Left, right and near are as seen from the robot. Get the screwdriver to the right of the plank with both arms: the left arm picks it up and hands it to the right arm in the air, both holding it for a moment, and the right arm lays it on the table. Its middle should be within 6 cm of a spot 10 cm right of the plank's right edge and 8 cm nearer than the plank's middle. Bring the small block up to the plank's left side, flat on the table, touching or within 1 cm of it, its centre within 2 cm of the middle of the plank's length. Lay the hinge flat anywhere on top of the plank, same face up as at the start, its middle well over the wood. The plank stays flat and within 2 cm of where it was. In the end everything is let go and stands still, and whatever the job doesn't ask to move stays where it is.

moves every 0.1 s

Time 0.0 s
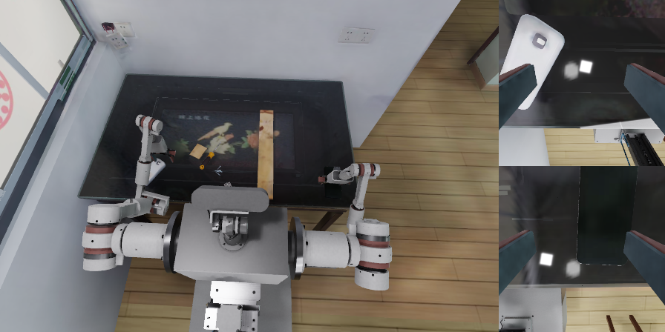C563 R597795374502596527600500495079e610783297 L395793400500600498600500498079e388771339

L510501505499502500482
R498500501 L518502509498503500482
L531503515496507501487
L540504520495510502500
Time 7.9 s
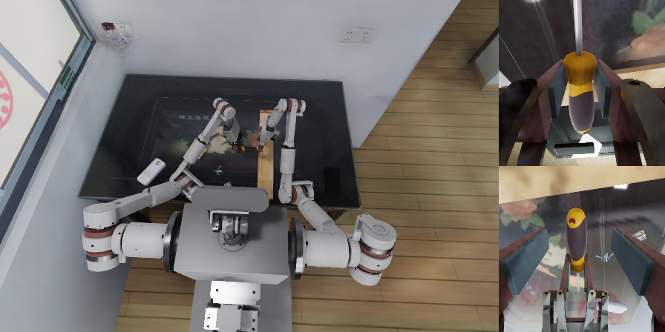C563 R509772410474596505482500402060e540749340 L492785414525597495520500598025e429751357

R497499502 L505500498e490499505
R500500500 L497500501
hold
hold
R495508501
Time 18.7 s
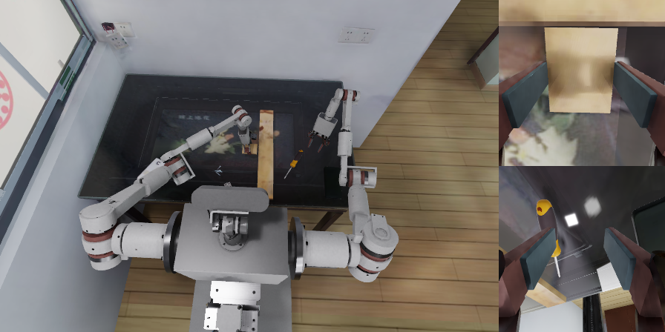C563 R582791419487597478585500447047e600745357 L501810429517599500496500400060e423734371

hold
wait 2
L501508500
L502517500
L501516500
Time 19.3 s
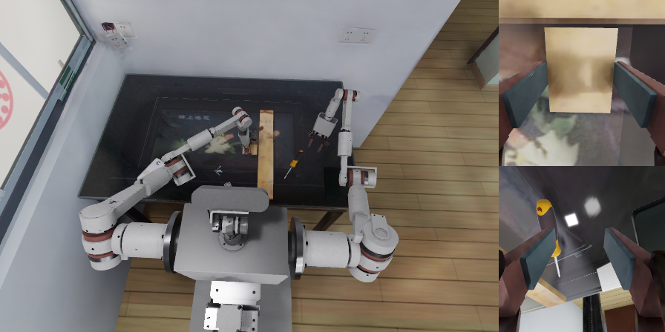C563 R582791419487597478585500447047e600745357 L501813430517599500497501400060e423734370

L502511499
L502506499
hold
hold
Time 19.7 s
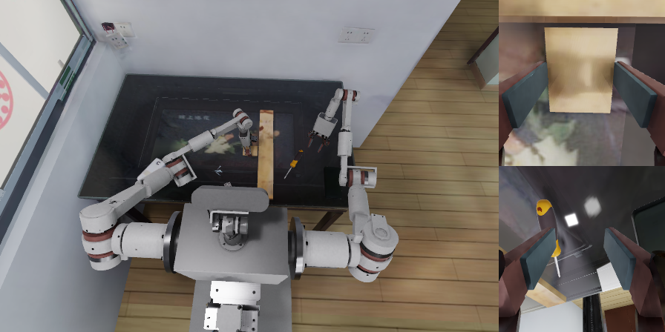C563 R582791419487597478585500447047e600745357 L502815429517599500497501400060e424735370

hold
L499500500500500500514
L500500500500500500511
L500500500500500500508
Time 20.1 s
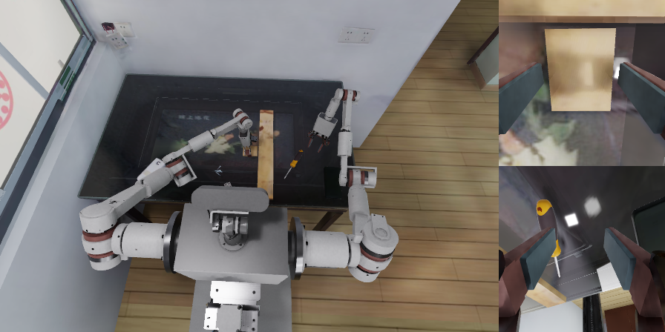C563 R582791419487597478585500447047e600745357 L502815429517599500497501400070e424735370

hold
hold
hold
L500489500
L500479500
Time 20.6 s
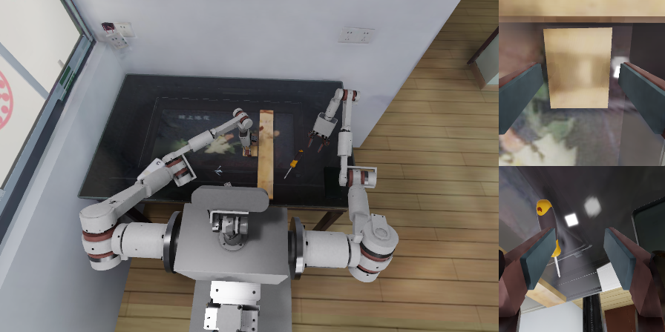C563 R582791419487597478585500447047e600745357 L502813429516599500496500400070e423735370

L496469492500498500500
L492462483500497501500
L485474469500494503500
L480486457499490504500e480533485
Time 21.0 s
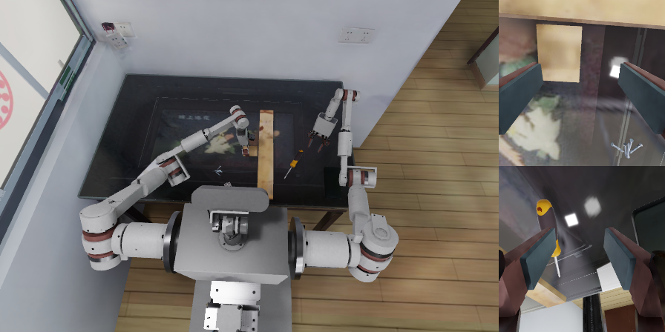C563 R582791419487597478585500447047e600745357 L496800419513599501505500400070e416738370

L478496452499489504500e485539478
L481501449499489503500
L478503448498489504500
L478502450499488504500
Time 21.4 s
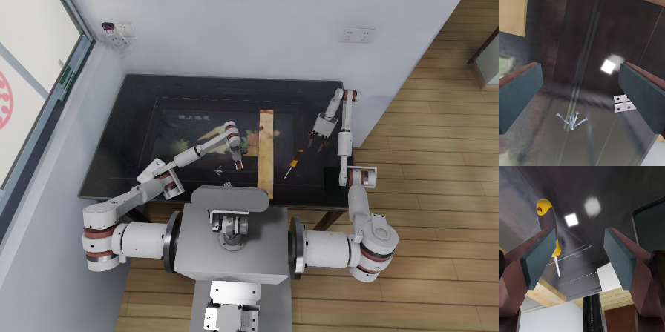C563 R582791419487597478585500447047e600745357 L486799398506600501524500403070e410753361

L478501450499489504500e499534470
L479501451499490504500e504534467
L485502457499492503500
L487501465499495502500
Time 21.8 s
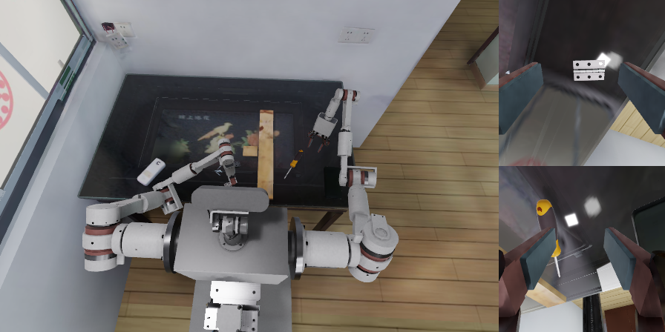C563 R582791419487597478585500447047e600745357 L476799379500600501537501407070e409764350

L493501481499497501500
L499501496e504505493
L500500500e504503495
hold
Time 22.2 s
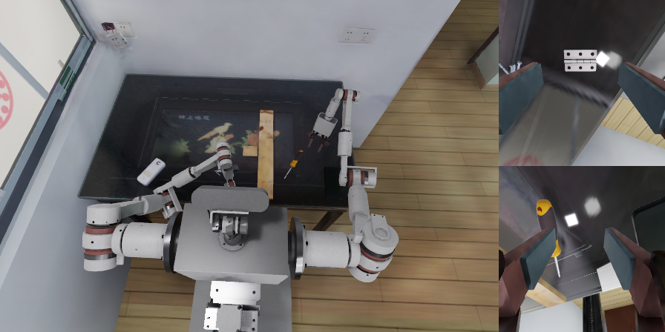C563 R582791419487597478585500447047e600745357 L475800376500600500539501408070e409767347

hold
hold
L499508500
L498517499
L497525499
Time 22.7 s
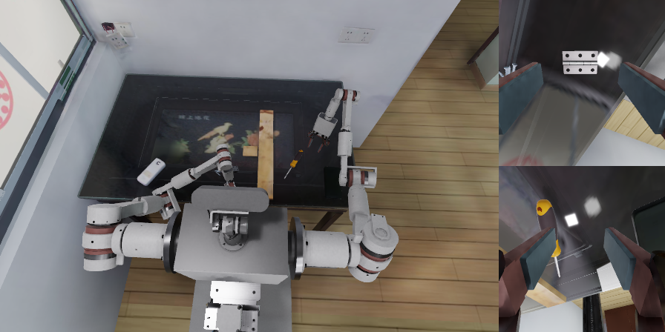C563 R582791419487597478585500447047e600745357 L475804376500600501539500408070e407768345

L498530499e498516479
L498527498e502516478
L500522496
L499515499
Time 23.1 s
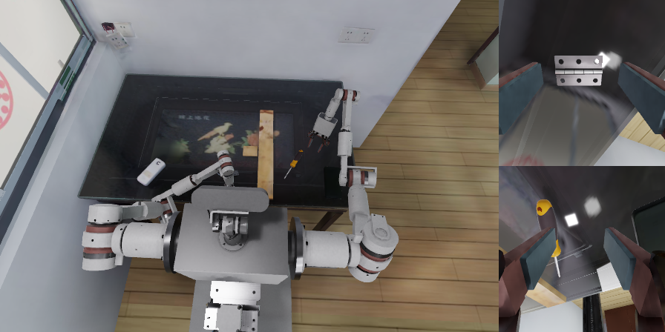C563 R582791419487597478585500447047e600745357 L475814376500600500539500408070e407773339

L499510500
L500505500e505506490
Le506505491
hold
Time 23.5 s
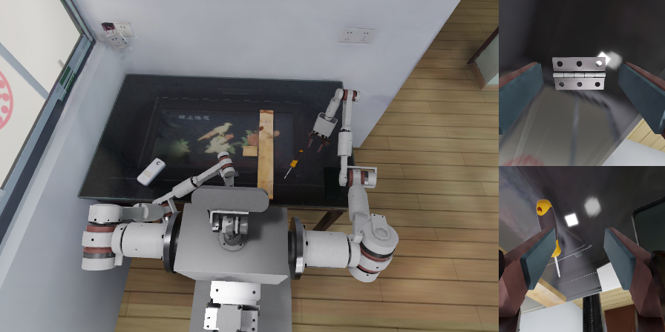C563 R582791419487597478585500447047e600745357 L474817376500600501539501408070e407774337

hold
hold
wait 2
L499500500500499500467
L500500500500499500467
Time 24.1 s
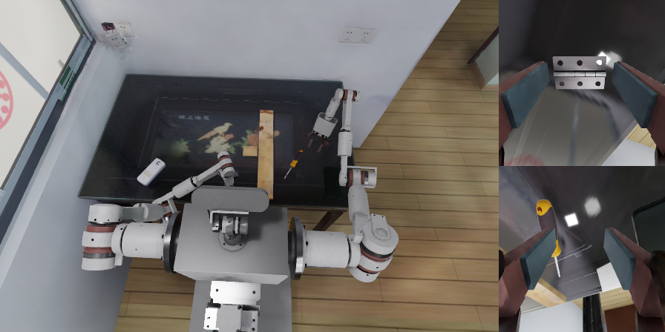C563 R582791419487597478585500447047e600745357 L474816376500600500539500408054e407774337

L500500500500500500477
L498501500500500500490
L499500500500500500490
L500500499500500500490
L501488500
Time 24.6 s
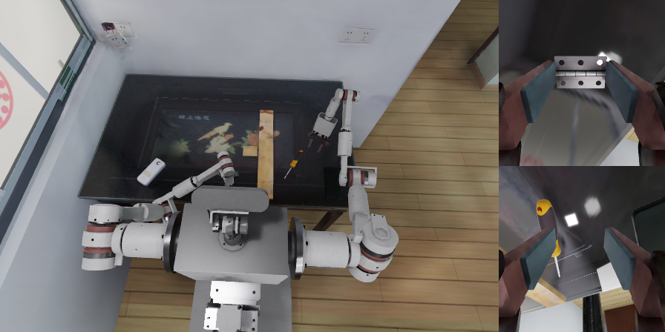C563 R582791419487597478585500447047e600745357 L474816376499600500539500408048e408774337

L501477500
L516469502
L531465504
L548476506e545482512
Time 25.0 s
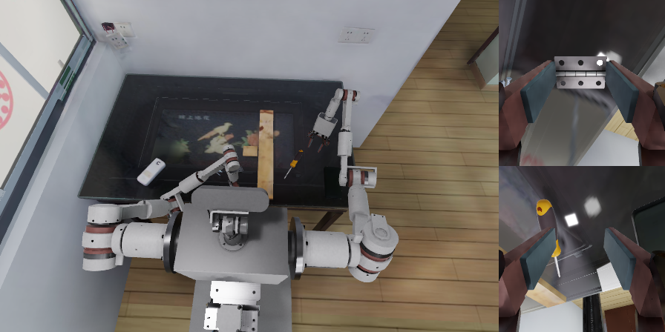C563 R582791419487597478585500447047e600745357 L480804376499600500539500408048e416770341

L558490506
L560496504
L559497505
L555503505
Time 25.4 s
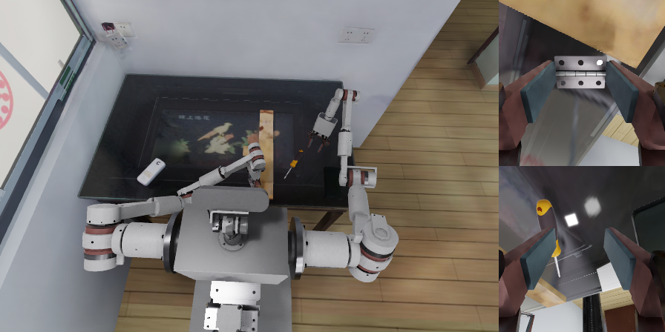C563 R582791419487597478585500447047e600745357 L508803378500600500539500408048e437760344

L549509505e520467523
L532514503
L514520503
L505517501
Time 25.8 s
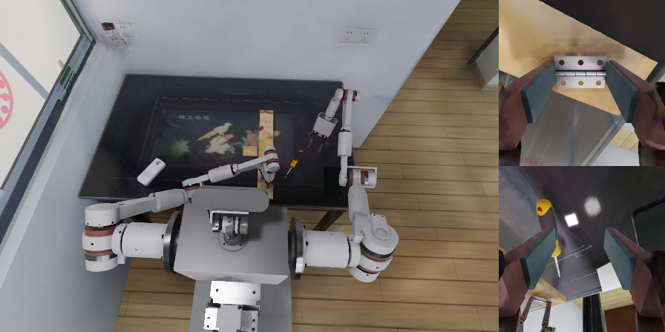C563 R582791419487597478585500447047e600745357 L521809378500600500539500408048e442752350

L501512500
L500506500
L499502500
hold
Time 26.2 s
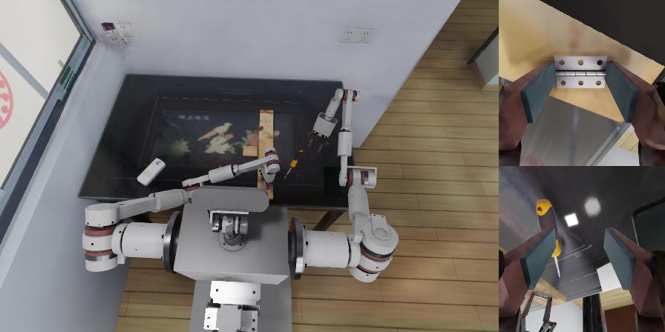C563 R582791419487597478585500447047e600745357 L521811378500600500539501408048e442752350

hold
L500500500500500500514
L500500500500500500514
L500500500500500500511
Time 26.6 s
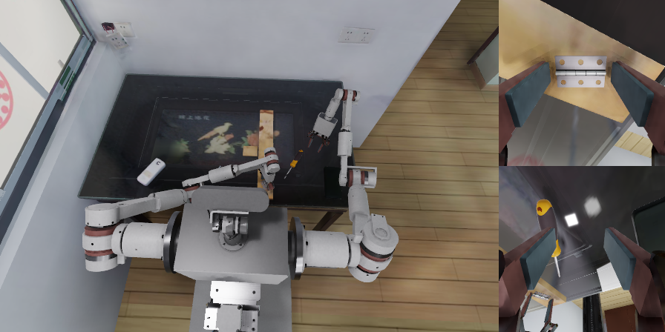C563 R582791419487597478585500447047e600745357 L521811378500600500539501408058e442752350

hold
hold
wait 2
L500492500
L500485500
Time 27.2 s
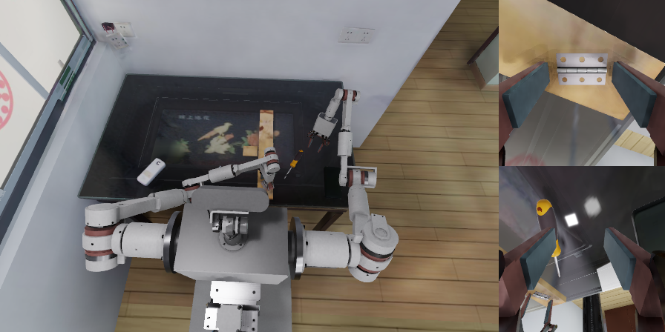C563 R582791419487597478585500447047e600745357 L520810378499600500539501408060e442751350

L501476500
L501470501
L500471502
L500473501
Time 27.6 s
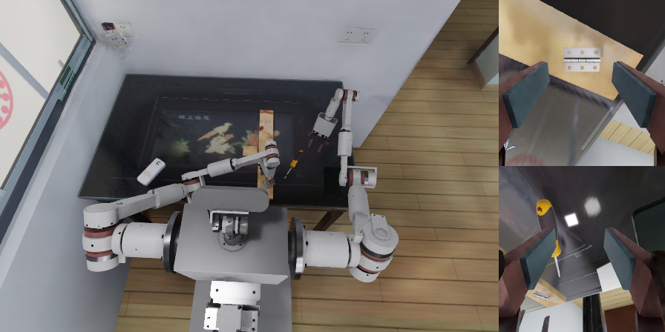C563 R582791419487597478585500447047e600745357 L520798378499600500539500408060e442746355

L501485501
L500496502
hold
hold
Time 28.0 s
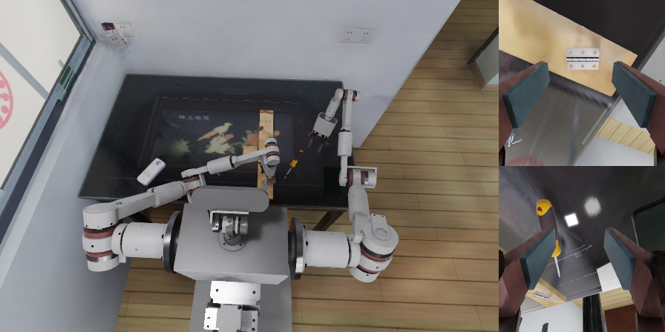C563 R582791419487597478585500447047e600745357 L521795379500600501539501408060e442744356

hold
hold
hold
hold
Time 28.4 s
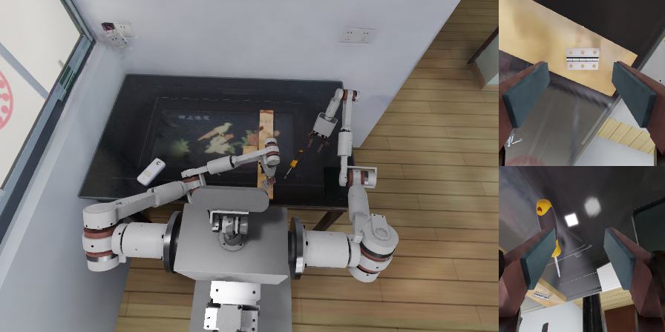C563 R582791419487597478585500447047e600745357 L521795379500600501539501408060e442744356

hold
hold
hold
hold
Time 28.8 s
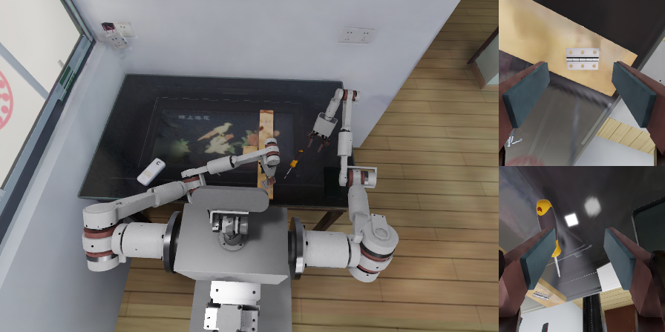C563 R582791419487597478585500447047e600745357 L521795379500600501539501408060e442744356

hold
hold
hold
hold
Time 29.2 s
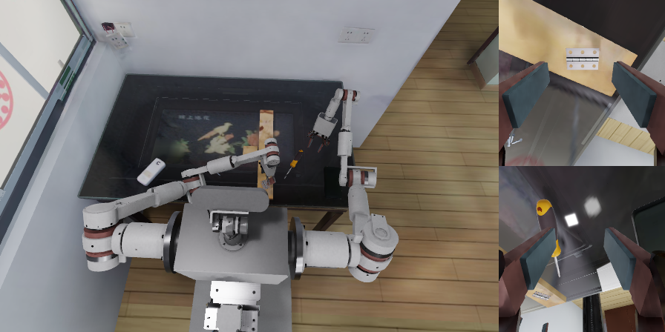C563 R582791419487597478585500447047e600745357 L521795379500600501539501408060e442744356

done
